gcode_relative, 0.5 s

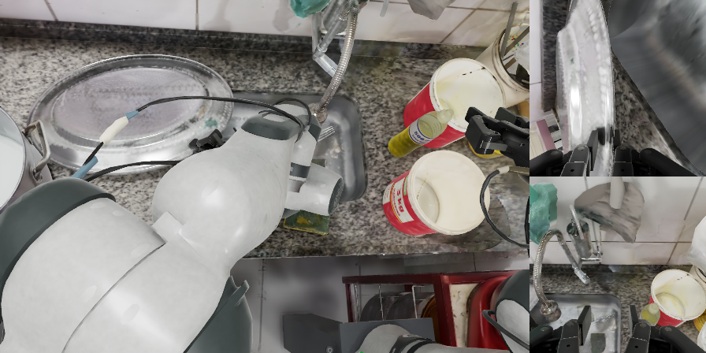R 396 -289 594, 72 1 -69, 1 -100 0, 45. L 471 122 209, 44 68 -59, -50 -36 -79, 20. Camera 181 123 1084, 24 -16 -96, -4 -99 16

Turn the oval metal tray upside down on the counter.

T1 G91 G1 X0.0 Y0.0 Z0.0 A0.0 B0.0 C0.0 S44.5
T2 G91 G1 X-3.2 Y-2.2 Z-19.4 A0.0 B0.2 C-0.1 S0.0
